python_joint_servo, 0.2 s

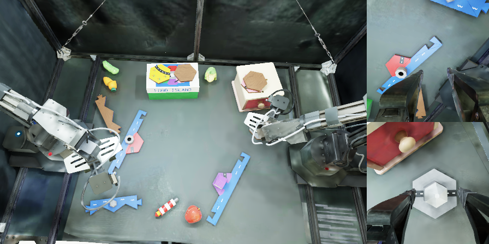R joints -3 -4 51 -36 62 135, 114 -276 48, 50 -24 -83, -41 -91 1, 60. L joints -24 -24 39 -1 74 35, -87 268 151, -1 1 -100, -50 87 1, 34. Camera -271 19 890, 41 1 -91, 5 -100 1
right.servo_j([-0.052, -0.068, 0.898, -0.621, 1.079, 2.354])
right.gripper.move(0.060)
left.servo_j([-0.418, -0.421, 0.677, -0.025, 1.300, 0.618])
left.gripper.move(0.034)

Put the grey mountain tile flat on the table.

right.servo_j([-0.053, -0.055, 0.907, -0.628, 1.061, 2.365])
left.gripper.move(0.035)
